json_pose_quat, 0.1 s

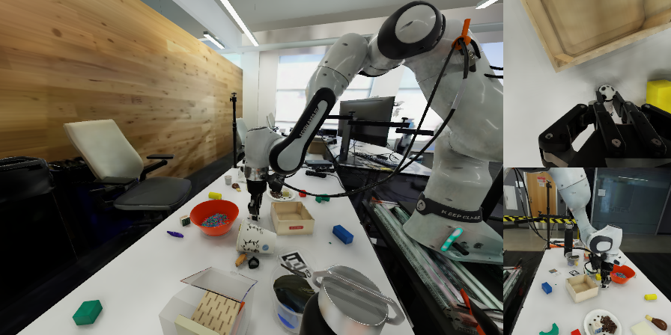R 582 47 24, -1 1 -100, 0 100 1, 22. Camera 443 584 428, 27 -90 -34, -96 -29 2
{"arm": {"position": [0.582, 0.047, 0.024], "rotation": [0.007, -0.001, -1.000, -0.003], "gripper": 0.022}}

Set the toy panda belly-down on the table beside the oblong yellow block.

{"arm": {"position": [0.584, 0.047, 0.021], "rotation": [0.003, -0.005, -1.000, 0.003], "gripper": 0.000}}
